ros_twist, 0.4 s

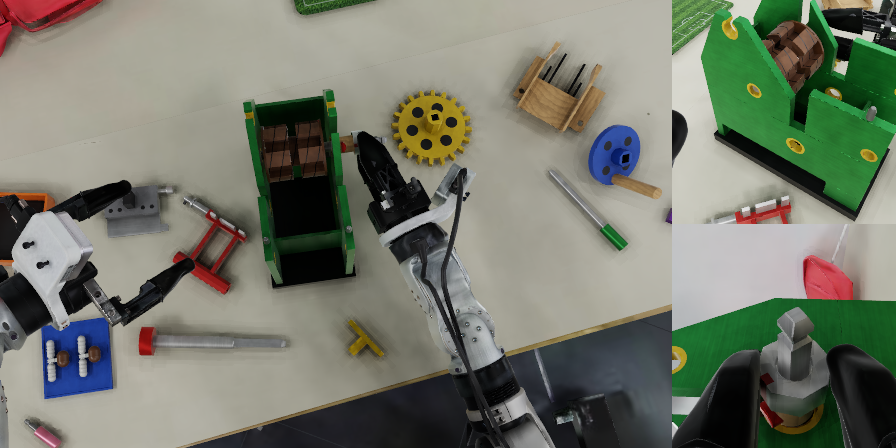R 403 -71 120, 98 19 5, 6 0 -100, 25. L 341 151 228, 39 -86 -32, -91 -41 0, 81. Camera 149 32 835, 24 -7 -97, -27 -96 0

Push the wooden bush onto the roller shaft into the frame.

right_twist: {linear: {x: 0.001, y: 0.000, z: 0.001}, angular: {x: 0.00, y: 0.00, z: 0.00}}
right_gripper: {position: 0.000}
left_twist: {linear: {x: 0.000, y: 0.000, z: 0.000}, angular: {x: 0.00, y: 0.00, z: 0.00}}
left_gripper: {position: 0.082}
